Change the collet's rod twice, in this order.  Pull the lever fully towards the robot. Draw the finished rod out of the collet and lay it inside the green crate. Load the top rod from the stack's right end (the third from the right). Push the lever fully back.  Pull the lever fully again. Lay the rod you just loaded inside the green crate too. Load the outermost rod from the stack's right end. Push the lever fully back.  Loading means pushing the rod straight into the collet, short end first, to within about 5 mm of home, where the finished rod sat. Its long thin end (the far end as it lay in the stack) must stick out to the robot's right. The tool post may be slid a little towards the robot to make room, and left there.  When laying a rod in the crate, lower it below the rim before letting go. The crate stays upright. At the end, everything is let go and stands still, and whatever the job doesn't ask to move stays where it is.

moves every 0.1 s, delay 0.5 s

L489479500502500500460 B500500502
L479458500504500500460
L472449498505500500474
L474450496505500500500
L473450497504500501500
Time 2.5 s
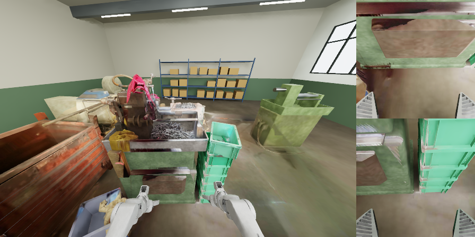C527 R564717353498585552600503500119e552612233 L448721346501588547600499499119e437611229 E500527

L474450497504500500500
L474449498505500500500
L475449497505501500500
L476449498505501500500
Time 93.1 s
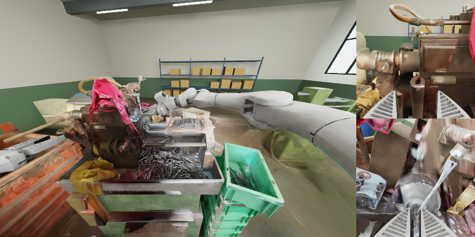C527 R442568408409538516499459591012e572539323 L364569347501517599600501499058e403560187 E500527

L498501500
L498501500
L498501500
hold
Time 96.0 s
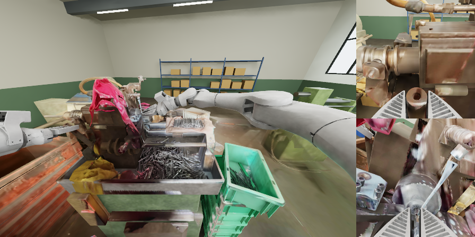C527 R442568408409538516499459591012e572539323 L365568368502535594600501497030e386550206 E500527

L499499505497500500490
L499499504497500500490
L499499503497500500490
L499500503
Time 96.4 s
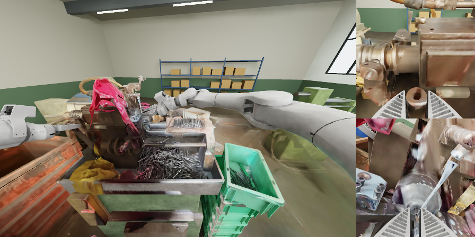C527 R442568408409538516499459591012e572539323 L365568370502540591600500498030e383546211 E500527

L499500503498499500490
L498499502
L499500502498500500490
L499500502498500500490
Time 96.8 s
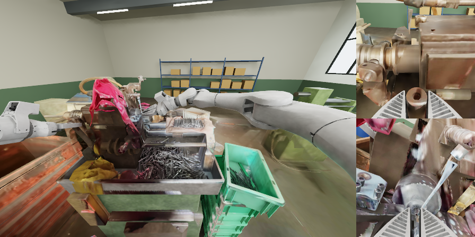C527 R442568408409538516499459591012e572539323 L365568372502544590600500497030e382543214 E500527

L499500502498500500490
L499500501
L499500501498500500490
L498500501
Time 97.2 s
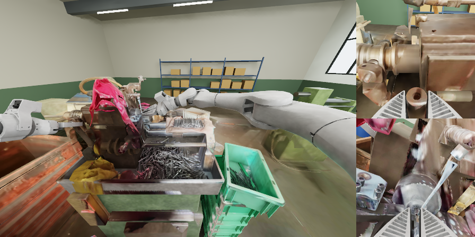C527 R442568408409538516499459591012e572539323 L365567373502546589600501498030e381541217 E500527

L499500502498499500490
L499500502498499500490
L498500501
L499500501498500500490
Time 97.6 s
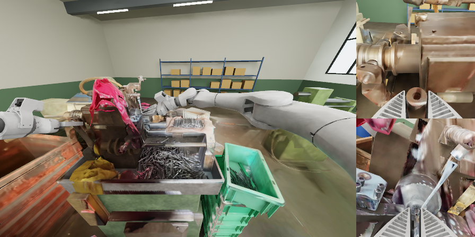C527 R442568408409538516499459591012e572539323 L365567374502548588600501497030e380540219 E500527

hold
hold
L498499500
L498499499
